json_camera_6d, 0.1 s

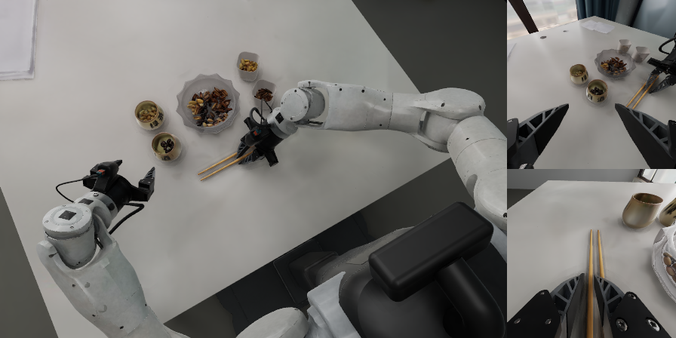R -30 -31 965, -62 50 61, -49 -85 21, 16. L -285 -1 818, 18 -50 85, 97 24 -6, 79. Camera 941, 0 -24 -97
{"right": {"position": [-0.030, -0.031, 0.965], "rotation": [-0.617, 0.168, -0.769, -0.490, -0.847, 0.208], "gripper": 0.016}, "left": {"position": [-0.285, -0.001, 0.818], "rotation": [0.170, -0.834, -0.525, 0.970, 0.236, -0.061], "gripper": 0.079}}

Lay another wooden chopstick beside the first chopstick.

{"right": {"position": [-0.029, -0.036, 0.951], "rotation": [-0.618, 0.168, -0.768, -0.490, -0.846, 0.209], "gripper": 0.016}, "left": {"position": [-0.285, -0.001, 0.818], "rotation": [0.171, -0.833, -0.526, 0.970, 0.237, -0.060], "gripper": 0.080}}
